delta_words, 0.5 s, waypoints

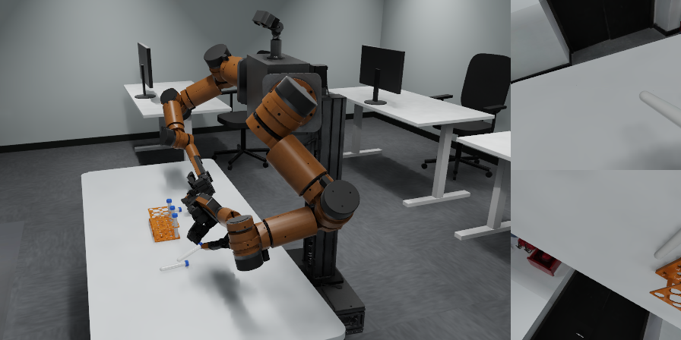R -299 841 1909, -75 63 -19, -12 14 98, 42, tips -96 -76 147, -98 -118 152, -75 -136 149, -37 -90 43, -19 -109 35. L -187 768 1392, -53 79 -30, -70 -21 69, 19, tips -95 80 143, -92 109 144, -58 111 138, -37 91 42, -19 109 35. Base. Head 0 60. Camera 886, 0 34 94, 100 0 0

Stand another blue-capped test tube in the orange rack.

R close 1t500499499i499499500m500499500r500500500l500500500 L left 18 up 1 away 8 tipaway 4 ccw 3 close 1t500500500i500500500r500500500l500500500 B500500501 E500499
